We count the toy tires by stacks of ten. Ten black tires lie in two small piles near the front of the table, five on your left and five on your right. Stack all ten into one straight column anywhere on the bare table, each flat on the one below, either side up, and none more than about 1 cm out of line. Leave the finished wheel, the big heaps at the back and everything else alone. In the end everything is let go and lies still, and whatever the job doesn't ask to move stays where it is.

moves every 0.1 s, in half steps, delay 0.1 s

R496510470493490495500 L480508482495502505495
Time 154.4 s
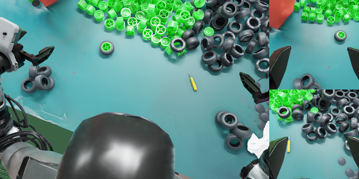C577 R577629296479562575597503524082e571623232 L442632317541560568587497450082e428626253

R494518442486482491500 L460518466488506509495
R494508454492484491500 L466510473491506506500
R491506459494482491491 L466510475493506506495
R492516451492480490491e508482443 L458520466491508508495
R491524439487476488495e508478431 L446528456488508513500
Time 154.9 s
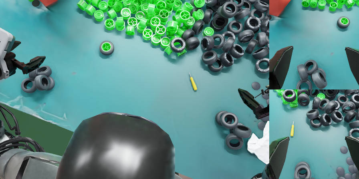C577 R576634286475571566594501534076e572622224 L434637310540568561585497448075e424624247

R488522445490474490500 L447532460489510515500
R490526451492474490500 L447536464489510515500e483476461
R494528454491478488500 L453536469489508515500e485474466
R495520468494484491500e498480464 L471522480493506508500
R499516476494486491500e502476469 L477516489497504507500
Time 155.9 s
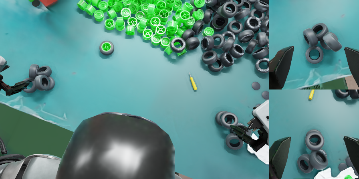C577 R574646268469583547582498557074e571616206 L420651298535582545580499440073e421620236

R498510490498494498500 L490512492
R499508494500496498500 L491510496498502502500
R502510489497496497500 L489510494
R502508491 L489508494
R505504493e503486493 L491504496
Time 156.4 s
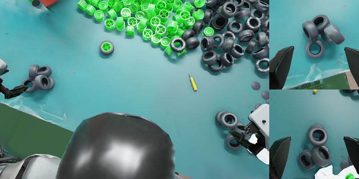C577 R573648265468585543579499561074e572613203 L419653296535584542579498439073e420618235

R505500497e503486495 L495502497
L495500497e497490497
R502498502 L495500497e495490497
R504498499
R504498499 L498496502
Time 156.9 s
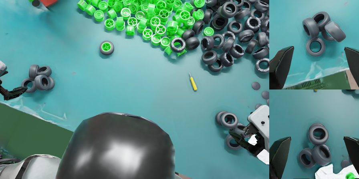C577 R573649265469585542579498562074e572611203 L418654295534584542579498439073e420617235

hold
hold
hold
hold
hold
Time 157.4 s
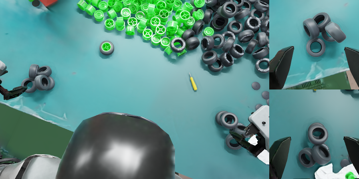C577 R574649265469585543579498561074e572611203 L418654296534584542579499439073e420617235

hold
R501524506491498498500
R504546509484494493500
R504570509477492489500
R507584505473492487500
R503582503477494489500
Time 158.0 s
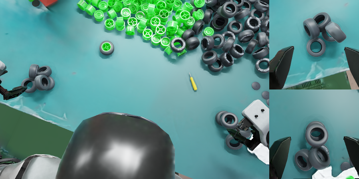C577 R574656267471589535577500564074e574611207 L417654296534584542579499439073e419617235

R500576500480496492500
R498562498489498494500
R496552499493498497500
R496536499
R498524502
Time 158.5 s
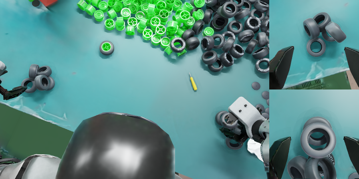C577 R574669268474593525576504565074e574615213 L417654296534584542579499439073e419617235

R498514502500498498465
R499506504500498498465
R499502504502498498479
R500500502502498498491
R500500502500498498491
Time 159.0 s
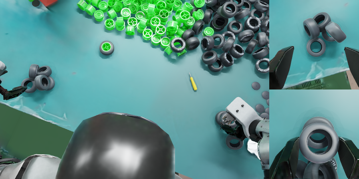C577 R573672268474593525576504565048e574616214 L417654296534584542579499439073e419617235

R500500502500498498491
R500486502
R500470500
R495448503503494503490
R489434506504488507490
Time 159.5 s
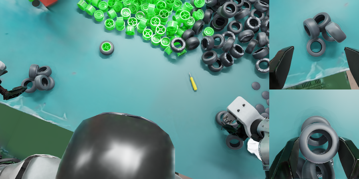C577 R574669268476594525575502566048e575615214 L417654296534584542579499439073e419617235

R480426510506478511490
R476426511509472514490
R481452508507478513490
R491476504504490507490
R496492501
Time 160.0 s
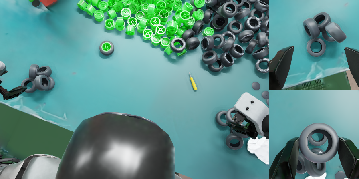C577 R571656270467591524565504576048e577610214 L417654296534584542579499439073e419617235

R498494502
R496496501
R498496500
hold
hold
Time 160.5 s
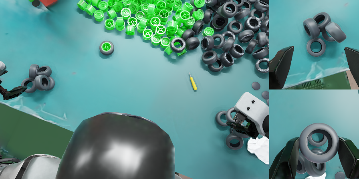C577 R571656270466591524564504577048e577609214 L417654296534584542579499439073e419617235

hold
hold
R476502511502496502490
R452506523503490505490
R429510529504486507490
R424514528502486510490
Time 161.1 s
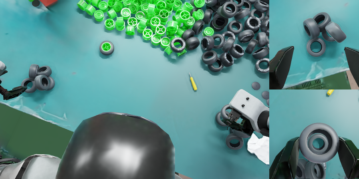C577 R566655273463590524561504579048e577611216 L417654296534584542579499439073e419617235

R427514524502488508490
R427516524502488508490
R424518526504486507490
R428518528503486505490
R430520527503486505490
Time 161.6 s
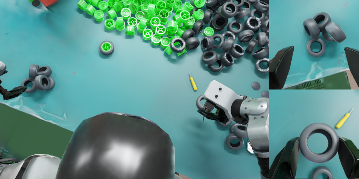C577 R549657280454586523552505585048e575616225 L417654296534584542579499439073e419617235

R430520527503486505490
R432520527503488505490
R434522528503488503490
R431524531505486503490
R435524530505486503490
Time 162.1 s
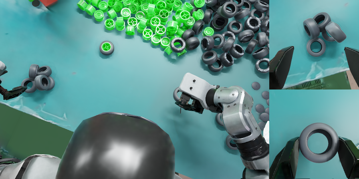C577 R534660286446582521543505590048e571622234 L417654296534584542579499439073e419617235

R432526529505486503490
R434526528505486503490
R438524527507486503490
R458518521506490501490
R465514518506490501490
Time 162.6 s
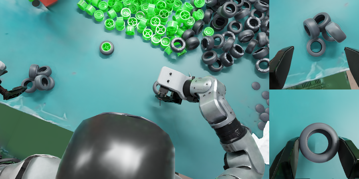C577 R520665292441579518535505594048e564627243 L417654296534584542579499439073e419617235

R467510517504492501490
R465508518504492501490
R470508514506492501490
R474506512506492501490
R476502511506492501490
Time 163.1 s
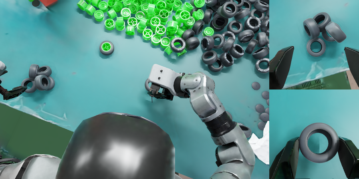C577 R514668295439577517532505595048e560629246 L417654296534584542579499439073e419617235

R476500511506492501490
R476500511506494501490
R476502511504494501490
R479500508504494499490
R487498505504494499490
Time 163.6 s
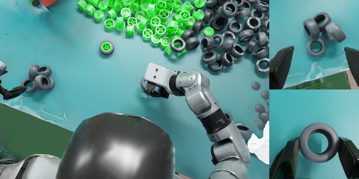C577 R511670297437576516530504595048e558630247 L417654296534584542579499439073e419617235

R489496504506496499490
R489494504506496499490
R491494504504496499490
R488494502504496499490
R492496502
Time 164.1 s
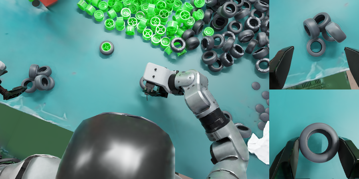C577 R511670297437576516529503596048e557630248 L417654296534584542579499439073e419617235

R494496501
R497496503
hold
hold
hold
